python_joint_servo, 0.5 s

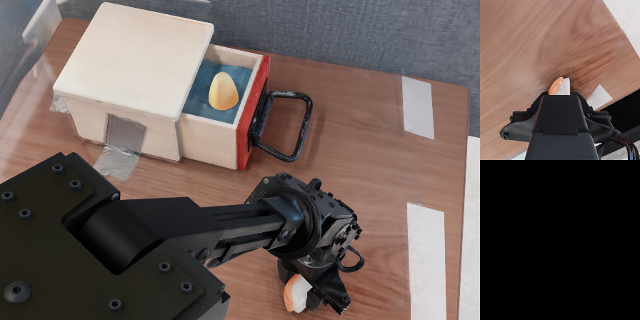R joints -29 14 36 5 39 4, 241 -128 23, 1 0 -100, -57 -82 0, 27. Camera 13 -118 612, 51 13 -85, 25 -97 0
arm.servo_j([-0.501, 0.247, 0.621, 0.090, 0.675, 0.063])
arm.gripper.move(0.027)

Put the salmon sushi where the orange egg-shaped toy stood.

arm.servo_j([-0.407, 0.154, 0.619, 0.079, 0.771, 0.219])
arm.gripper.move(0.000)
